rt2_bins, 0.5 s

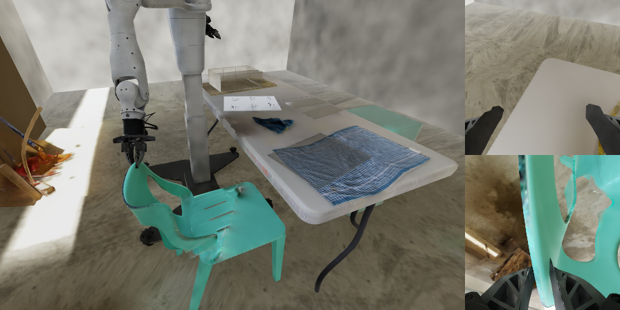R -340 -560 8, -15 -57 -81, 92 -38 10, 16. L 284 578 296, 75 35 -56, 43 -90 1, 82. Camera -218 -1270 471, 27 79 -55, 95 -32 0

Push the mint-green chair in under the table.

0 126 139 128 129 129 122 255 128 128 128 128 128 128 0
